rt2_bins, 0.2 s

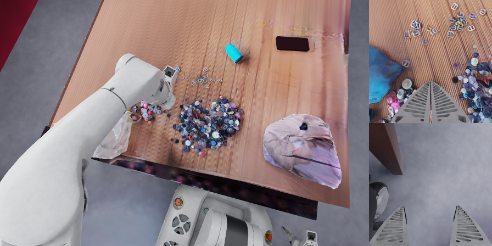R 211 -411 -295, 24 -25 -94, 16 -94 29, 119. L 558 449 22, 23 -3 -97, -15 -99 -1, 0. Base. Camera 310 317 772, 24 4 -97, 34 -94 5

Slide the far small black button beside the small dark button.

0 128 128 128 128 128 128 2 133 127 128 128 128 128 255 128 128 128
